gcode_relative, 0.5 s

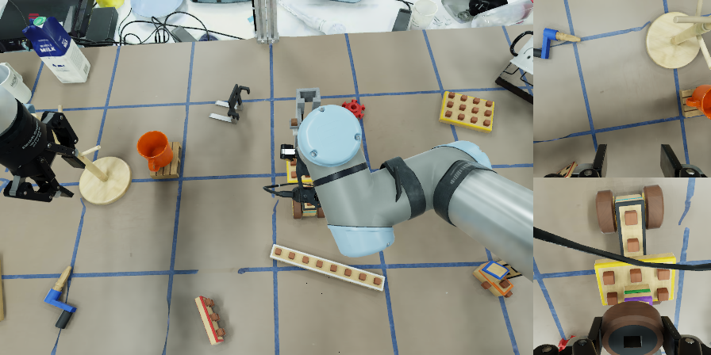R 517 -94 156, 38 -3 -92, 9 100 0, 51. L 417 322 308, 0 0 -100, 99 -17 0, 49. Camera 177 -20 802, 42 4 -91, -2 -100 -5

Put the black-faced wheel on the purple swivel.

T1 G91 G1 X-1.0 Y1.5 Z0.5 A0.0 B0.0 C0.3 S11.2
T2 G91 G1 X0.0 Y0.0 Z0.0 A0.0 B0.0 C0.0 S49.3
